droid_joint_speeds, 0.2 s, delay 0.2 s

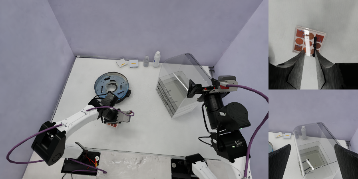R joints 19 47 70 -17 10 -3, 279 -246 451, 99 12 10, 12 -99 5, 86. L joints -32 81 50 -44 17 59, 219 150 59, 7 -37 -93, -100 2 -8, 21. Camera -83 4 943, 52 4 -86, 8 -100 1

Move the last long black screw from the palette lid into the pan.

[0.00, 0.00, 0.00, 0.00, 0.00, 0.00, 0.00, 0.02, 0.12, 0.02, -0.02, 0.02, 0.03, 0.75]
